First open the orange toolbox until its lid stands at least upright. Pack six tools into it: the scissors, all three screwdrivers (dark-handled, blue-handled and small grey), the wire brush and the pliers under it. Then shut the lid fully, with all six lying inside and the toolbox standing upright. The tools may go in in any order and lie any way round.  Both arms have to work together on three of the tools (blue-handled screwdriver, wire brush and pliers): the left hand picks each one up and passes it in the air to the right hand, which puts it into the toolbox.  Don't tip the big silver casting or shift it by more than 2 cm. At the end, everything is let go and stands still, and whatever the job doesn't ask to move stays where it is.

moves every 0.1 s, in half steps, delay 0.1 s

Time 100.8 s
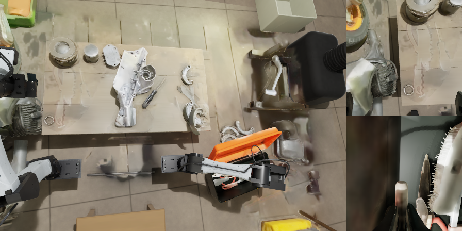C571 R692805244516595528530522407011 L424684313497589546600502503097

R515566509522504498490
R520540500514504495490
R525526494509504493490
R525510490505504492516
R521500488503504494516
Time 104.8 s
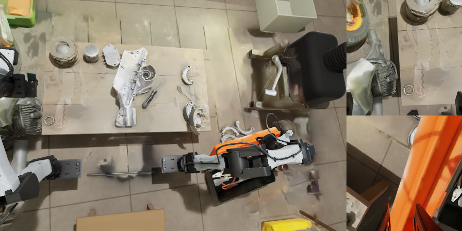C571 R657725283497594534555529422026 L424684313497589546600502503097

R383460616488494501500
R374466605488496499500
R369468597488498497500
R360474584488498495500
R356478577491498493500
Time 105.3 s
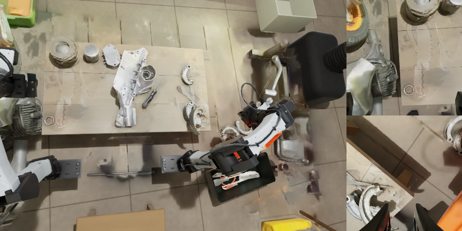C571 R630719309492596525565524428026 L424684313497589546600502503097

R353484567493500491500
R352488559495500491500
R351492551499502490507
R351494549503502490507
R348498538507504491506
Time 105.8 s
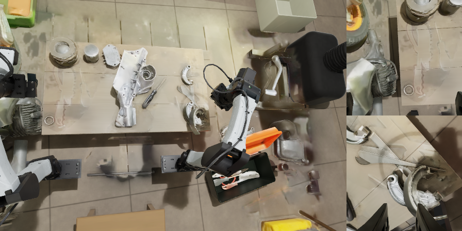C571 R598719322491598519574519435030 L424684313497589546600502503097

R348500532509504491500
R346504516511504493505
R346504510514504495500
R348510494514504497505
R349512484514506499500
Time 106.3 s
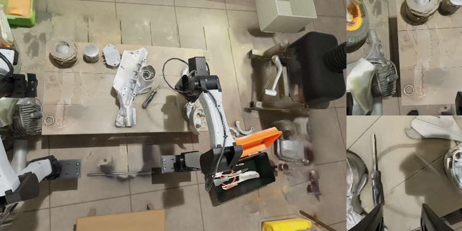C571 R562721328492597522581519444038 L424684313497589546600502503097

R356532469514506501500
R361550463514506503500
R417582468506510501500
R466602481504512498500
R503576490502512496500
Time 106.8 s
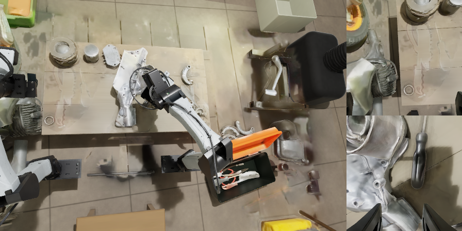C571 R532733322488595529582526449041 L424684313497589546600502503097

R512536495501508494500
R504504502504504498500
R501498506506502499500
R501498506506502499500
R501498506506502499500
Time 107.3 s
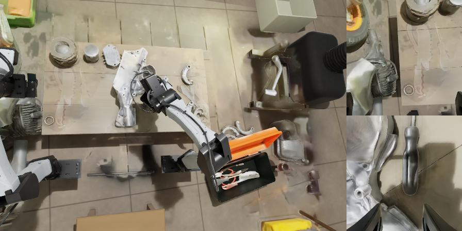C571 R533738321490596528581524446041 L424684313497589546600502503097

hold
hold
hold
hold
R498496500
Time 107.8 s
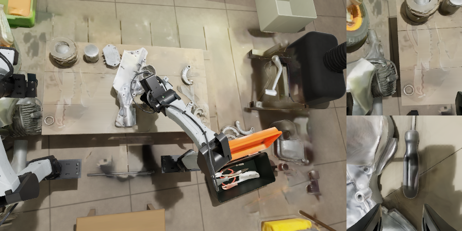C571 R533738321491595529581524446041 L424684313497589546600502503097

R498496500
R498496500
R500496500
R500496500
R500496500
R500496500
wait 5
R499530506
R497560512500502500500
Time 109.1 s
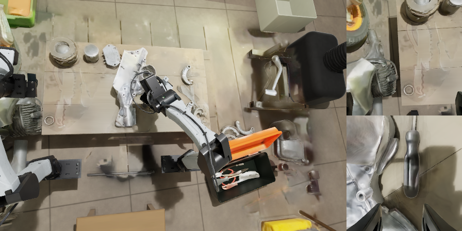C571 R533738322490594531580526447041 L424684313497589546600502503097

R501588508
R506606503492504495500
R512602497491504493500
R513588493491504493500
R511564495493504493500
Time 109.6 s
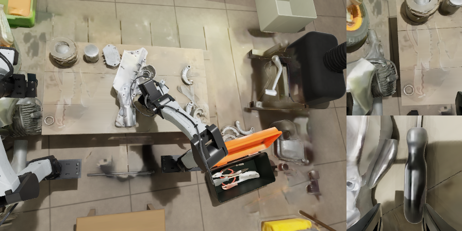C571 R531752324489594533580528447041 L424685313497589546600502503097

R511548495492502495500
R510532499494502495500
R508526499494502495500
R508522497494502495500
R508522497494502495500
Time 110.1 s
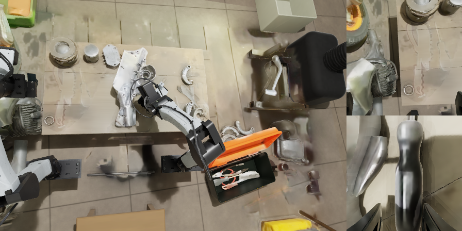C571 R532757323490594532580527446041 L424685313497589546600502503097

R508520499494502495500
R508520499494502495500
R506516499
R504508500
hold
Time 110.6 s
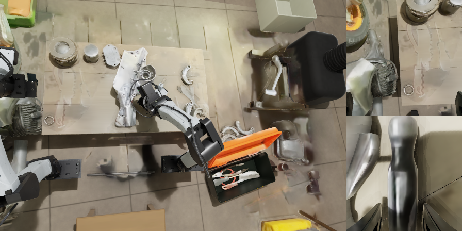C571 R532760323491595530580525446041 L424685313497589546600502503097

hold
hold
hold
R502500502500502500460
R502502502500502500460
R500502502500500500475
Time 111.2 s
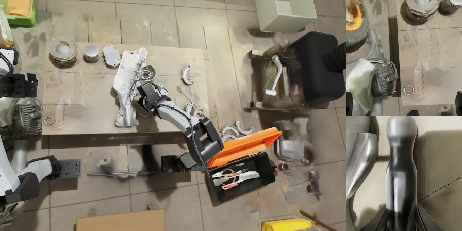C571 R532760323492595530580524445026 L424685313497589546600502503097

R500504502500500500475
R502504502500500500475
hold
R509466493
R517428486
R521370486
R510318505511500509490
R520296524521500512490
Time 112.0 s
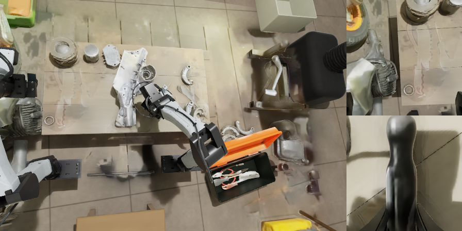C571 R538752317498598522581515443026 L424685313497589546600502503097

R546306522519500510490
R596360527512504503490
R627402538510504499490
R647442537506502497490
R652462530505498494490
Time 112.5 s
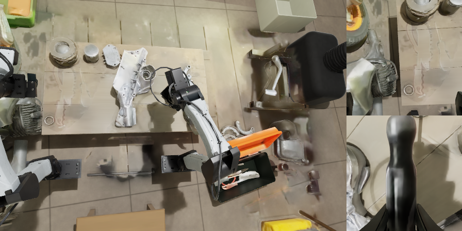C571 R561726323502597525573516433026 L424685313497589546600502503097

R653470516505496494490
R652474504503494494490
R652478486502492496490
R649480473500492496490
R644484457500492496490
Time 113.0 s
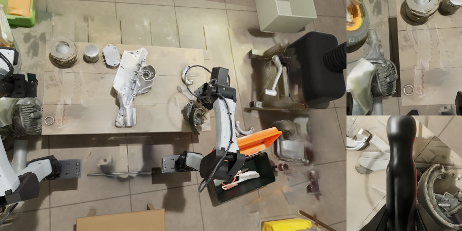C571 R599727322509597521564511424026 L424685313497589546600502503097

R639488446500492496490
R633490430500492496490
R628492419500492496490
R615492404500492496490
R608494395500492498490
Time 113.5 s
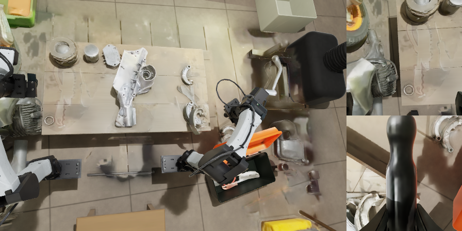C571 R630728303514598515556505417026 L424685313497589546600502503097

R593496384502492496490
R583496377502490496490
R570498370502490496490
R560504367502492496490
R552514364505494494490
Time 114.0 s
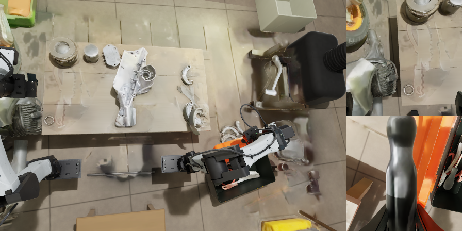C571 R649730272515598510547502412026 L424685313497589546600502503097

R549524364505494492490
R538548369505496494490
R529568374504496496490
R526598396506498499490
R526616414506500499490
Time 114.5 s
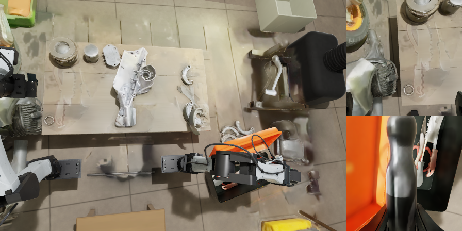C571 R660742239521598506537498407026 L424685313497589546600502503097

R515638441508502501490
R506648458510506501490
R494648479516506503490
R487646493520506506490
R482634516527502509490
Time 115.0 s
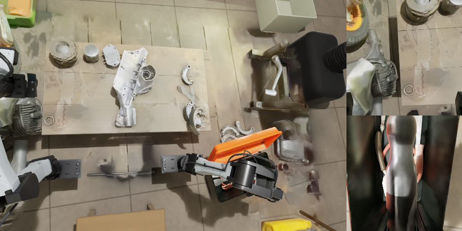C571 R663775226520598506529499404026 L424685313497589546600502503097

R481626532533498511490
R486618545539496510490
R496612548539496508490
R515586537534496501490
R528564527527496494490
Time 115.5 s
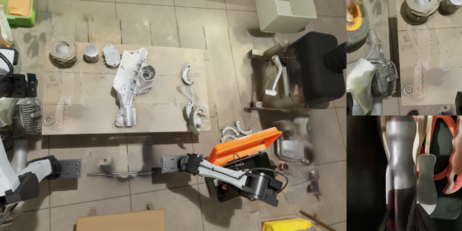C571 R655804231505597523525521406026 L424685313497589546600502503097

R533542517519496490490
R531532513513496487490
R527512510511496489515
R525498510511496489515
R527488509509496489513
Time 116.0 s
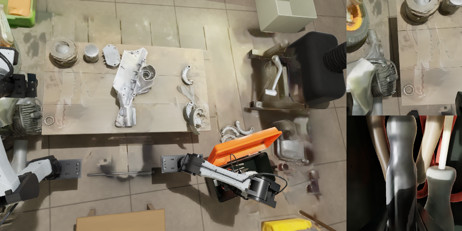C571 R656813232506596527526525407032 L424685313497589546600502503097

R525488508509496491500
R523488508507496491500
R523488508507498491500
R515490507507498493500
R514492505505498494500
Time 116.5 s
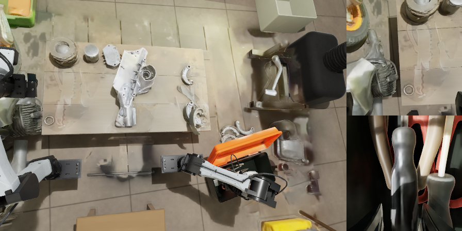C571 R657812233508595530527527408039 L424685313497589546600502503097

R512494501
R508496499
hold
hold
hold
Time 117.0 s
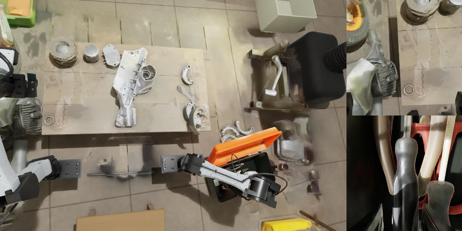C571 R659812233510594531528528408039 L424685313497589546600502503097

R500456500
R500414500
R506360497
R512330495496500496500
R508322505
R503328514
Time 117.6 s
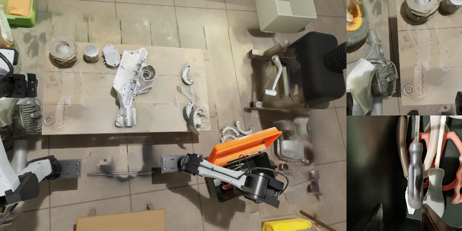C571 R660786233509594532528529408039 L424685313497589546600502503097

R498332524
R499330530497502494500
R492330541495500491500
R482332547495502491500
R459358573484500495509
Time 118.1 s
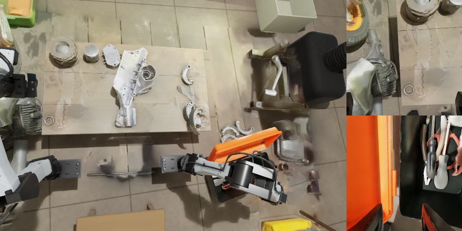C571 R656755238508594532528529409039 L424685313497589546600502503097

R446382591472498495509
R436434609455498492519
R426484608443504489516
R425522594442512479523
R439532575445522463516
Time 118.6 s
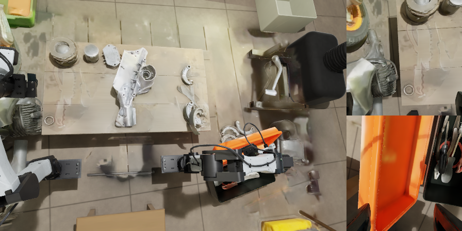C571 R645735263515598515542507410067 L424685313497589546600502503097

R451524550458528452519
R459514534471530445512
R480504502480530458506
R494500481486528475500
R507500472489524485500
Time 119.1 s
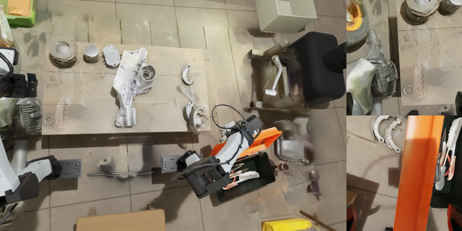C571 R636739278541591495536479409089 L424685313497589546600502503097

R502502480493514489500
R499504484493508491500
R497504488493506493500
R499502490494504495500
R501500494
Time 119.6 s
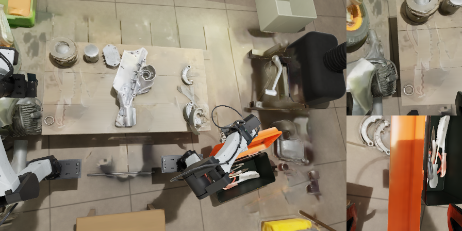C571 R636739276544589490530475408089 L424685313497589546600502503097

R500500496
hold
hold
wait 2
R501536492498500500493
R506572482496500500493
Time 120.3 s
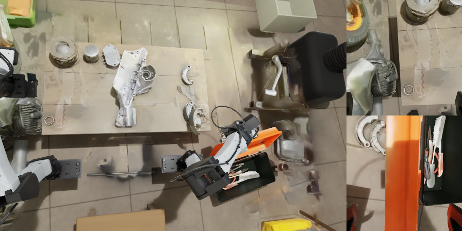C571 R637739276546588490529474408088 L424685313497589546600502503097

R503598466494500503486
R502606456489498507489
R506564438501498512479
R509520426512496517483
R519486425532492519492
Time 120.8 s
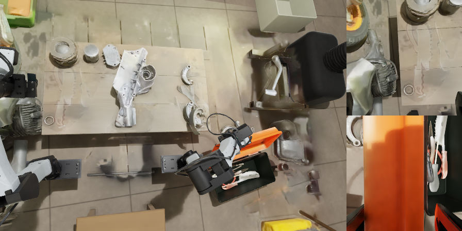C571 R639755268546588490526476406061 L424685313497589546600502503097

R521478424540488520500
R525480426550482521500
R538474435559478513500
R545486426567476512500
R551492420574476509500
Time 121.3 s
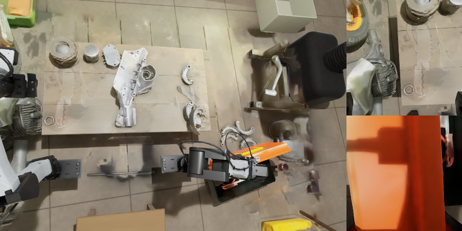C571 R642753245529594516518511402057 L424685313497589546600502503097

R556502417576478501511
R562508417577482493511
R564520417571486488521
R564532415568490486515
R560548419558494485519
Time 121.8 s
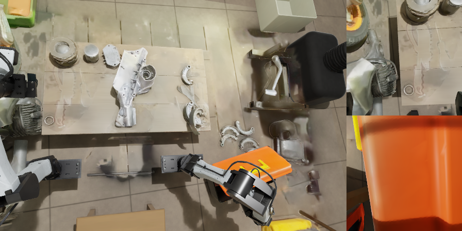C571 R648759227515581557514555418079 L424685313497589546600502503097

R558562419550498484513
R548566432536500483510
R541564442528502482500
R532550455520502484500
R530542461515504485500
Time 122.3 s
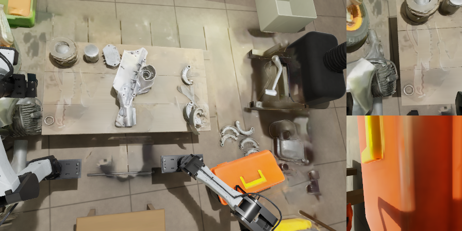C571 R655776213511563577515575436098 L424685313497589546600502503097

R523530468511506487500
R520522474509508489500
R521508466509508489500
R522498458509508491500
R532466461489504485500
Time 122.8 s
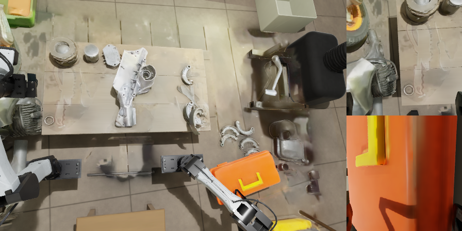C571 R658780207512561578517576438098 L424685313497589546600502503097

R541442468470502481500
R545404488450502475500
R548366504436504470500
R538362524442506473500
R523382532454512478500
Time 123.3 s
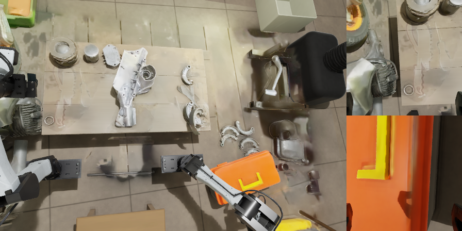C571 R667763204526582551530543415098 L424685313497589546600502503097

R502440522477512490500
R493478513496510502500
R493500505504508504500
R498502504504504502500
R500500504
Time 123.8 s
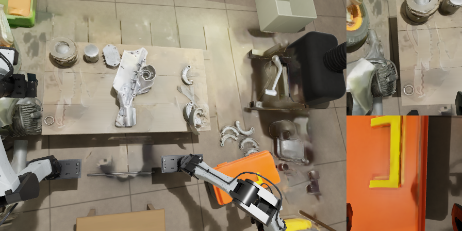C571 R667756206531586539528531409098 L424685313497589546600502503097

R502496504
R502496504
R502496504
R502496504
R502496504
R502496504
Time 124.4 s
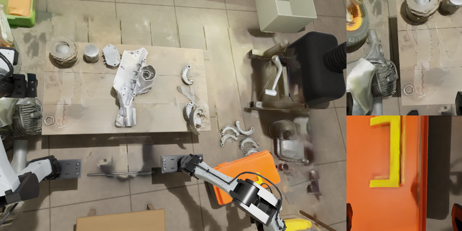C571 R667756206532586540527532409098 L424685313497589546600502503097

hold
hold
hold
hold
hold
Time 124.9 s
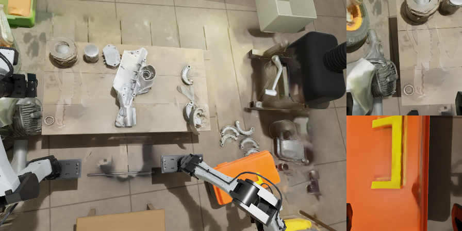C571 R668756207532586541528532410098 L424685313497589546600502503097

hold
hold
hold
hold
hold
